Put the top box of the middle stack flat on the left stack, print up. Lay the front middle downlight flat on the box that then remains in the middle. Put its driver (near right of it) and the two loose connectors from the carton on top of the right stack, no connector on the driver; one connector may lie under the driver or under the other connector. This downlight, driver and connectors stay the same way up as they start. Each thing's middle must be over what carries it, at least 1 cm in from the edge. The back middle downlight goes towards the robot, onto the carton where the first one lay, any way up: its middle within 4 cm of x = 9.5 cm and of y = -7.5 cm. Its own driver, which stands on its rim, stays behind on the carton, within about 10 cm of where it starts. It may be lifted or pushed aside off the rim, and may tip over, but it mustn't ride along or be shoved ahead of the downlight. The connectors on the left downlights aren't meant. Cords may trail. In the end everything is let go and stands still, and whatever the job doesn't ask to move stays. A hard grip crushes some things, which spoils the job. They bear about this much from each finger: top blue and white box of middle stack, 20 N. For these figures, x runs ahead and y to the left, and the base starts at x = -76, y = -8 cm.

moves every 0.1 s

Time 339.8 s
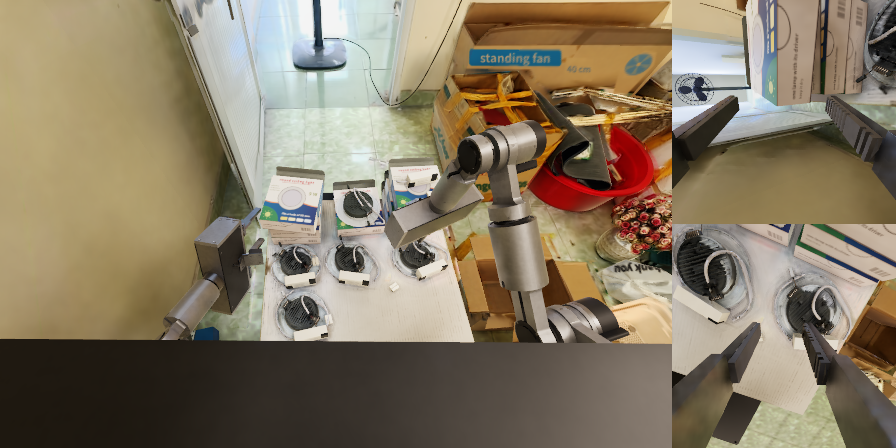C558 R542658330494599513589500545035e577620273 L460647340522542588496591458070e404633215 E500557

R483538462500491500500e497523458
R487531470499493500500
R490523478500494500500
R495512489
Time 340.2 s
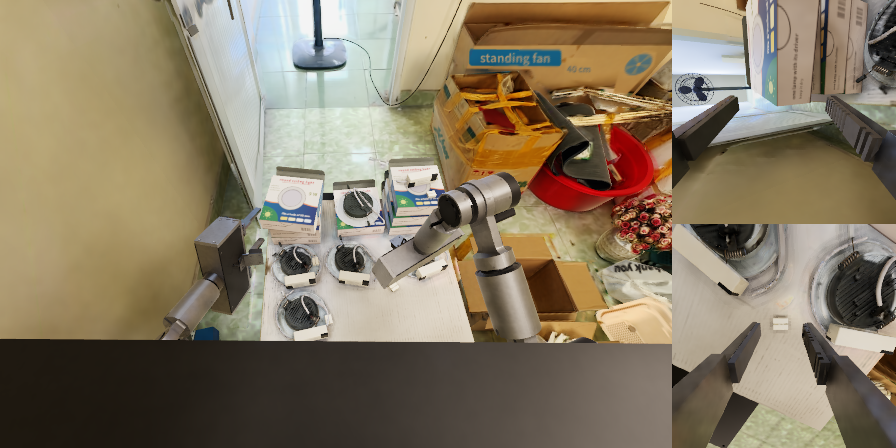C558 R536669319492599513585500553035e576627261 L460647340522542588496591458070e404633215 E500557

R499503496
hold
hold
R501512501
R501525503499498500500
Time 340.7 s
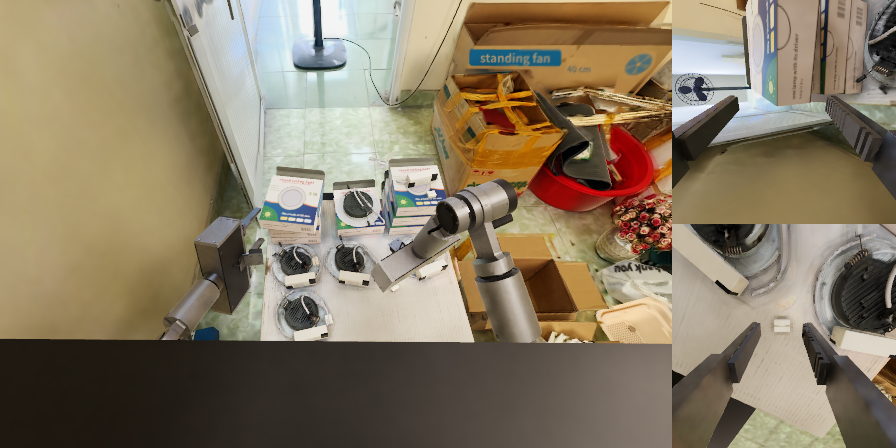C558 R536673319492599513584500554035e577628259 L460647340522542588496591458070e404633215 E500557

R502529501
R501527501
R500521499
R500515499
